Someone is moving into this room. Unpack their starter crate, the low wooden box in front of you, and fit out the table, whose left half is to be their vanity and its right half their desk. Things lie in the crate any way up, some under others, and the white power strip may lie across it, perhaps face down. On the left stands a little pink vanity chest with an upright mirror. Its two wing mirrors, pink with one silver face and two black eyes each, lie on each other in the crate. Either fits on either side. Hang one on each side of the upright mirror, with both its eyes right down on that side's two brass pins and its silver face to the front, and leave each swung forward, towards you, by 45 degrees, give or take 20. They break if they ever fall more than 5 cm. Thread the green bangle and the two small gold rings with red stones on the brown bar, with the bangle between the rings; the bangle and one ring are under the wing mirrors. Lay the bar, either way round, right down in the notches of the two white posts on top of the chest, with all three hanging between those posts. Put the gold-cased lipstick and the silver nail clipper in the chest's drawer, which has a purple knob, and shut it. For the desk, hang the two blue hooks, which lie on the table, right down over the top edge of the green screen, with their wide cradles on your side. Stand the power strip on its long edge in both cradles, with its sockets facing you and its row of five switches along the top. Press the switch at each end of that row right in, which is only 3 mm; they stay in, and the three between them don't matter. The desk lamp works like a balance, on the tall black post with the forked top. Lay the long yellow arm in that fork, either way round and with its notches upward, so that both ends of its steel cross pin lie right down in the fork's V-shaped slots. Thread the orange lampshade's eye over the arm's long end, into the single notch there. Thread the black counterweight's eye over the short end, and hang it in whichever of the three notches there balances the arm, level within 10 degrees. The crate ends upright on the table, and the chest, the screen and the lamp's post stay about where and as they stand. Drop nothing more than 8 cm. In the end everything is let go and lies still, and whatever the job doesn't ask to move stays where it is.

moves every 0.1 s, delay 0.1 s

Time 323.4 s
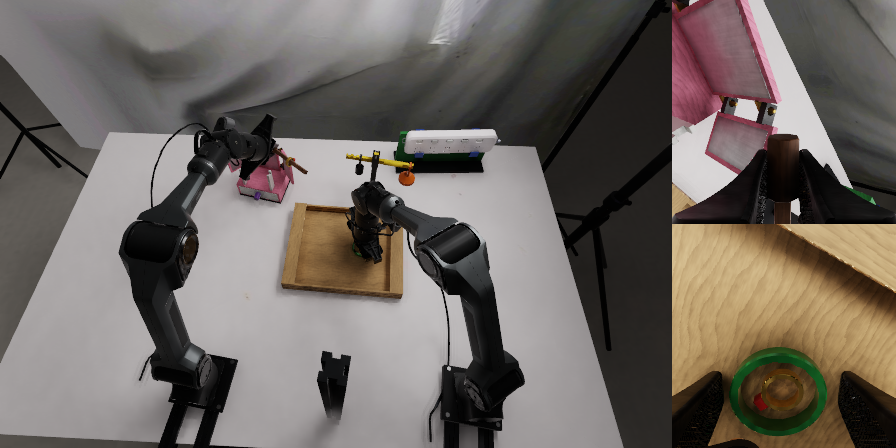C559 R522730367500600499536500407068 L463681414529571564547431555017

hold
R499501500500500500460
R499501500500500500460
R500478499502500501460
R500454498504500502460
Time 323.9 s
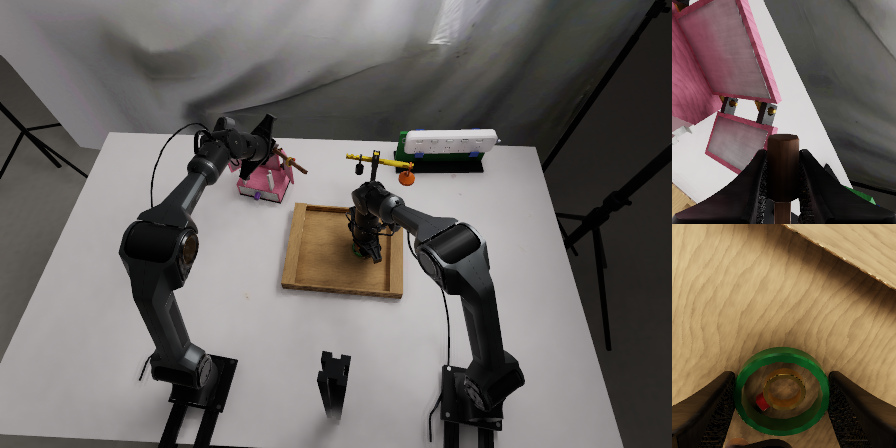C559 R522730367499600500535500406053 L463681414529571564547431555017

R495448501510498506460
R490450504515497509460
R485461507519496511490
R480469510521495512490
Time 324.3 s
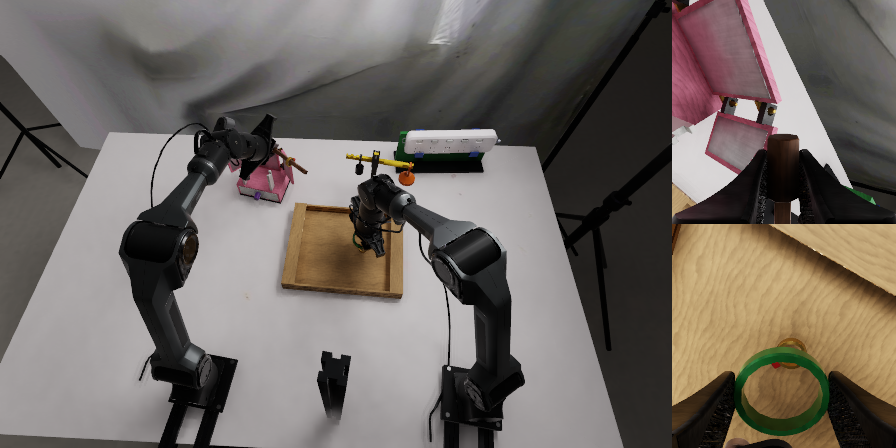C559 R521717368493599510535512407053 L463681414529571564547431555017

R476470512523495512490
R475469513524494512490
R475468514524494512490
R475467514523495513490
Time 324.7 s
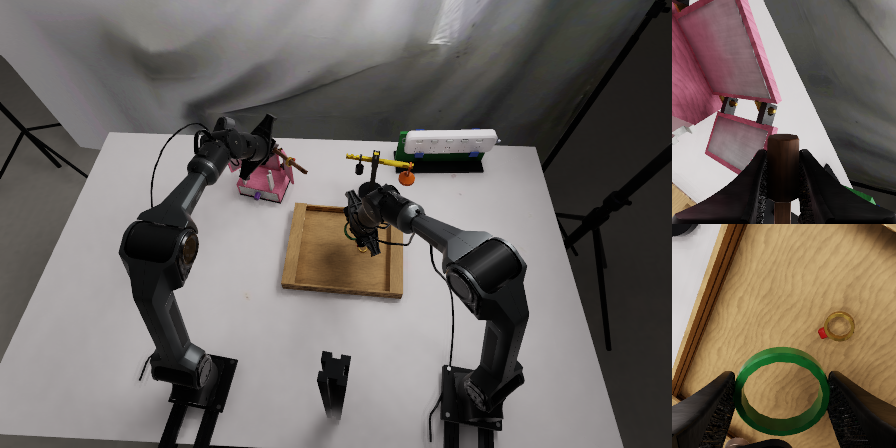C559 R515710372480593532537538415053 L463681414529571564547431555017

R475467514523495514490
R474466513523494514490
R474465513523494514490
R474464512523493515490
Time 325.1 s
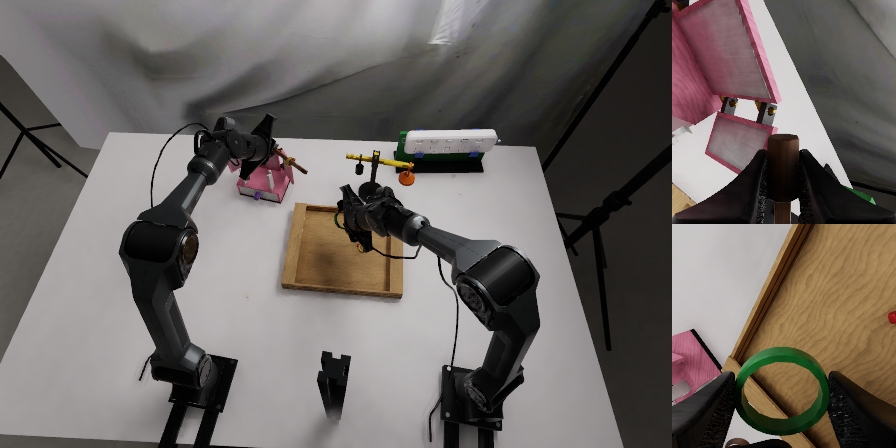C559 R508703376467579551534561428053 L463681414529571564547431555017

R475462512523493515490
R476461511523492515490
R477461511523492515490
R478460511523491516490
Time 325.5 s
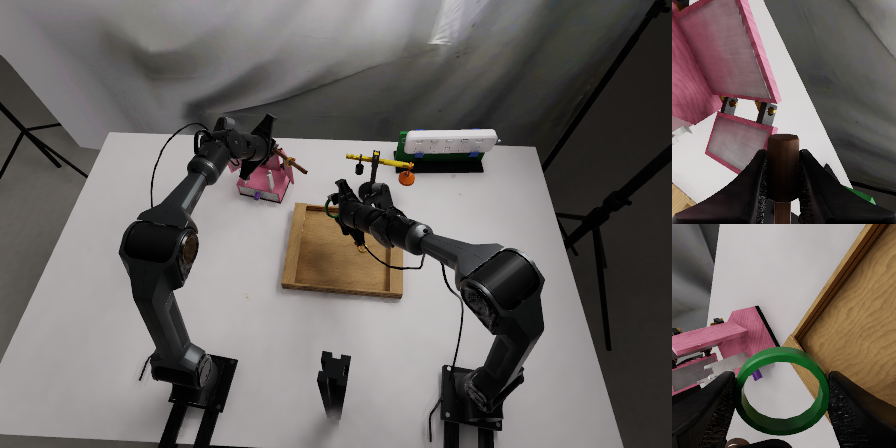C559 R502696381453560565527580446053 L463681414529571564547431555017

R479460510522491516490
R480462510521491516490
R482468510521491515490
R482471511520491515490
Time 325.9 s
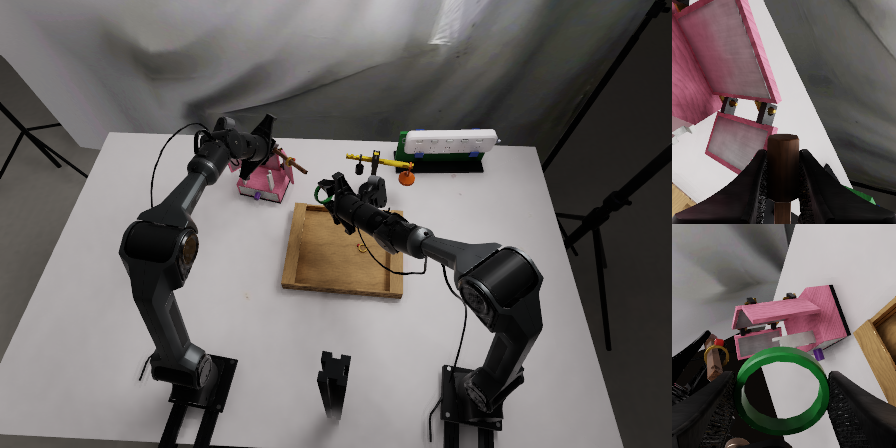C559 R495686384439534571517594469053 L463681414529571564547431555017

R485478509517492512490
R487482507513493509490
R488484506511495507490
R489484506510495506490
